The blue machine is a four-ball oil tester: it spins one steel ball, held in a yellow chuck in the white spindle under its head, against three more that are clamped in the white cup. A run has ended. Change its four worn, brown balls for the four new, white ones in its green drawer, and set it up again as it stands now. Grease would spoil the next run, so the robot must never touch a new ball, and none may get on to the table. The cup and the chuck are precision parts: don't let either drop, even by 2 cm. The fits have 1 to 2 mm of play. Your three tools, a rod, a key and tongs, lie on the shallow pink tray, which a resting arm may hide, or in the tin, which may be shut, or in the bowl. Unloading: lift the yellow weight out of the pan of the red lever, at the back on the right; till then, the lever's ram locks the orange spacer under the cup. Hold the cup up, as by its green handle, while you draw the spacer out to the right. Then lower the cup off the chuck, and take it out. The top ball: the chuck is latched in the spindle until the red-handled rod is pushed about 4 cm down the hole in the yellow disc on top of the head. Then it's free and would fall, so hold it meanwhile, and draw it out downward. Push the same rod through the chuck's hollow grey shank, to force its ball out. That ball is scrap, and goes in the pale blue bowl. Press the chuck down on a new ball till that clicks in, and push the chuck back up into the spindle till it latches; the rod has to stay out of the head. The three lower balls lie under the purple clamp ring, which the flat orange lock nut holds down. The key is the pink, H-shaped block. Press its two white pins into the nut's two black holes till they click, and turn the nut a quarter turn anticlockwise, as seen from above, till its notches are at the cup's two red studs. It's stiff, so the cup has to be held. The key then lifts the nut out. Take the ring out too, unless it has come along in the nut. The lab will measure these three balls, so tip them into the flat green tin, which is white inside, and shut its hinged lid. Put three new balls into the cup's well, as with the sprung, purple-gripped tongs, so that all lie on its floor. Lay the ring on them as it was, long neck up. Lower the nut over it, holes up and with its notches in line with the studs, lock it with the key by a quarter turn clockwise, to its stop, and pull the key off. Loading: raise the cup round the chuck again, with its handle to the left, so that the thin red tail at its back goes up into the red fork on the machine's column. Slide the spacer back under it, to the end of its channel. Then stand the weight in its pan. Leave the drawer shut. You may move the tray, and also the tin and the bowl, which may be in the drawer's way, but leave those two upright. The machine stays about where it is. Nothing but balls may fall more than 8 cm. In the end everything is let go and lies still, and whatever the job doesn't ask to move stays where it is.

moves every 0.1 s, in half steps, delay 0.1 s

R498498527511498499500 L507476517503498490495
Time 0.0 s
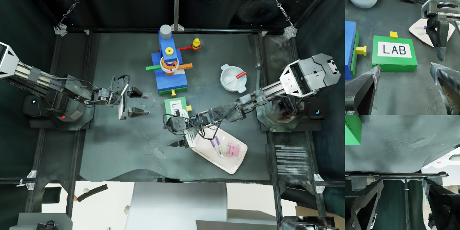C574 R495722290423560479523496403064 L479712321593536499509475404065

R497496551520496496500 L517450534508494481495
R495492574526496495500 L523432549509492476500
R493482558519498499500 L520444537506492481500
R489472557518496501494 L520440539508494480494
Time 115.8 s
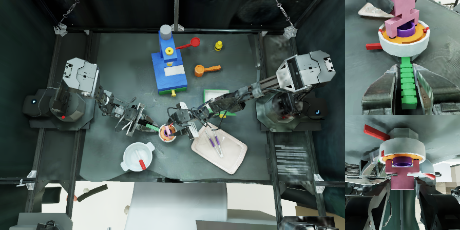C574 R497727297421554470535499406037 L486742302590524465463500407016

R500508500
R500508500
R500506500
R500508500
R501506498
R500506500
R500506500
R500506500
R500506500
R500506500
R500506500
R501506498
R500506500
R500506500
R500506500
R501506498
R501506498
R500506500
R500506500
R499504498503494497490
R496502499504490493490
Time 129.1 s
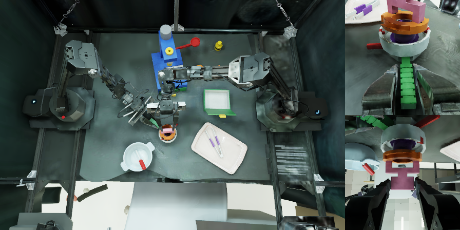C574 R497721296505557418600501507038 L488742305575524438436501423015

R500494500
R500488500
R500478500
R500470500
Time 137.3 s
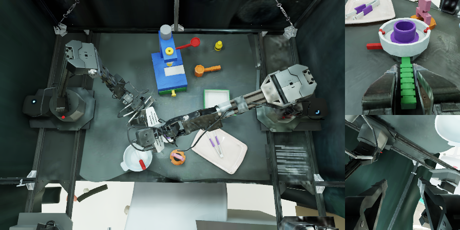C574 R464697291416554502522538410050 L488742305575524438436501423015

R520542529500522465500
R526546525499520462500
R531546522497518461500
R536546519495514461500
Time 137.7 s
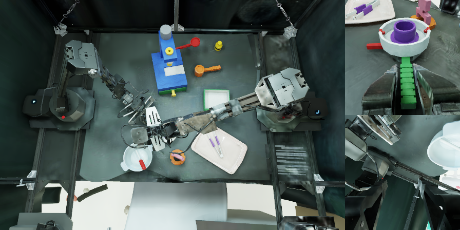C574 R469707294431571510521534408050 L488742305575524438436501423015

R538548520496512459500
R543548517494510458500
R544544520493508460500
R547540518491506460495
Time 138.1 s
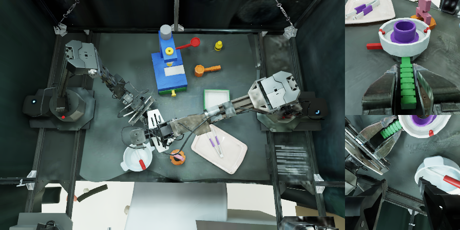C574 R479720294457590511526523406050 L488742305575524438436501423015

R547536518491506462495
R526518516495504475500
R523510513494502479500
R524510511494502479500
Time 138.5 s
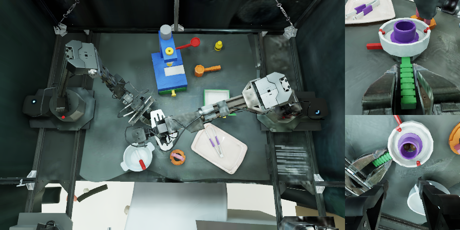C574 R487726295475597507528514405046 L488742305575524438436501423015

R524510511494502479500
R513502512495502488500
R509498513497502491500
R509496511497500491500
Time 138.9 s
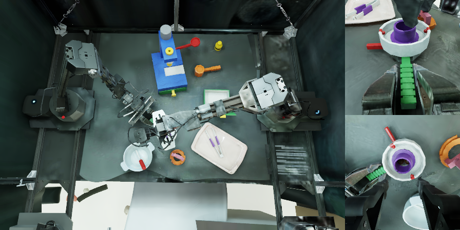C574 R493730295489599503530507405046 L488742305575524438436501423015

R509498513497500491500
R507498512496502493500
R502494513495502494500
R505496512496502493500
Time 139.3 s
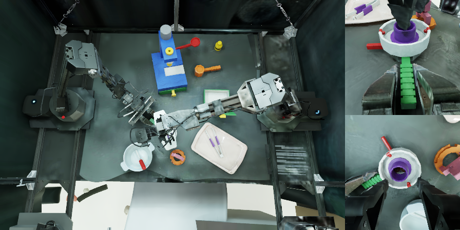C574 R496732294496600501531502405046 L488742305575524438436501423015

R504496514496502493500
R500494513
R493490515
R490488512
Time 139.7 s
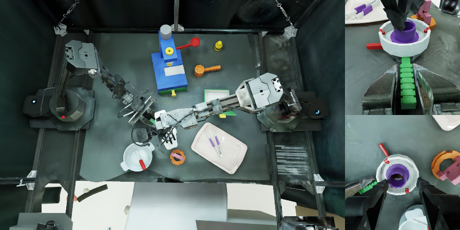C574 R498733294501600499531499405046 L488742305575524438436501423015

R490488514
R490488514
R490486514
R491490510
R494492507
R497492503
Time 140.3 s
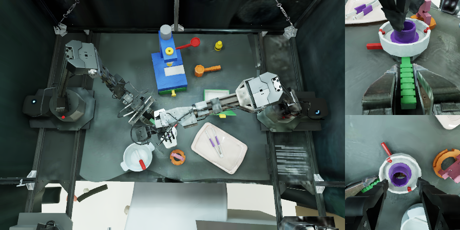C574 R497732296500600499530499405046 L488742305575524438436501423015

R498496499
R498496499
R498496499
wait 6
R500506500
R501514502
R503520503
R505526504
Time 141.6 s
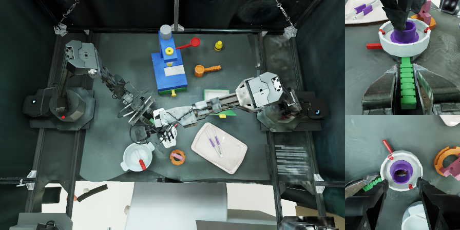C574 R496732296498600499530499405046 L488742305575524438436501423015

R508528502
R510530503
R511532503
R509526505
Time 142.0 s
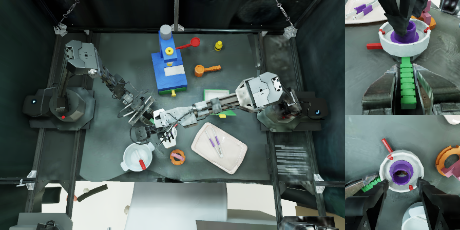C574 R495733296497600498530499405046 L488742305575524438436501423015

R509524505
R511524503502500494500
R511524503502500494500
R510522503
R510520503
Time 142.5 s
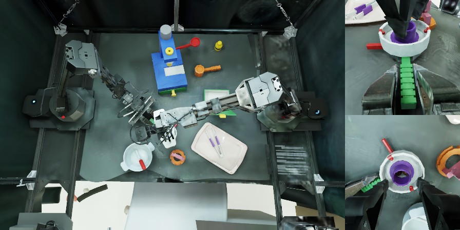C574 R496734296497600499530500405046 L488742305575524438436501423015

R508516502
R506510502
R503506503
hold
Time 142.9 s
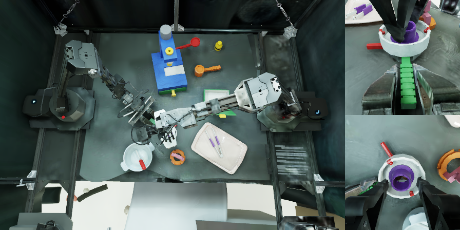C574 R497736296499600499530499405046 L488742305575524438436501423015

hold
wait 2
R500500500500500500460
R500502500500500500460
R500500500500500500466
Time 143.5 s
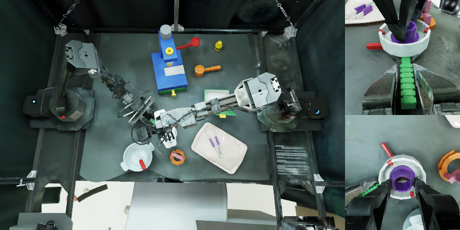C574 R497736296499600499530499405034 L488742305575524438436501423015

R500500500500500500466
R500500500500500500467
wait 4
R500492500
R500482500
R498462499
R501448498
R496420499498498506490
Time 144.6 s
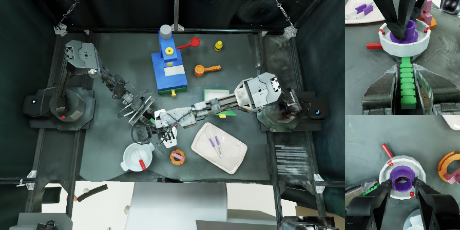C574 R498735297502600500530499405034 L488742305575524438436501423015

R489396501498500514490
R506396514496500526490
R527408529496500534490
R548454535497500524490
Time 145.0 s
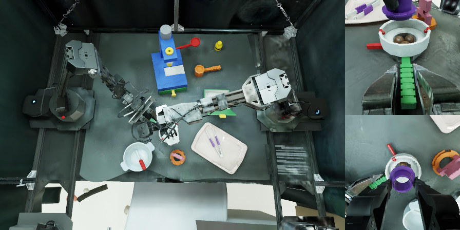C574 R500722299492600499531501405034 L488742305575524438436501423015

R561494533499500510490
R567520528
R566530522502500499490
R565532520501500496490
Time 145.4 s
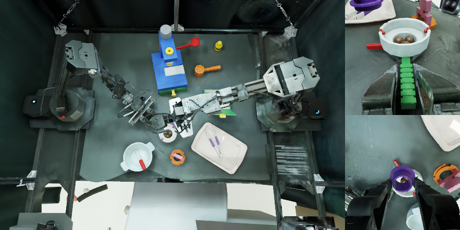C574 R510724304489599499530502405034 L488742305575524438436501423015

R563534519502500494490
R541520510
R531520507
R529526507501498498490
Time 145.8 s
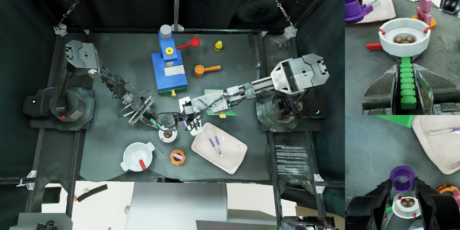C574 R520731307493600500530502405034 L488742305575524438436501423015

R531528507
R524520505501500498490
R510518503
R502516501
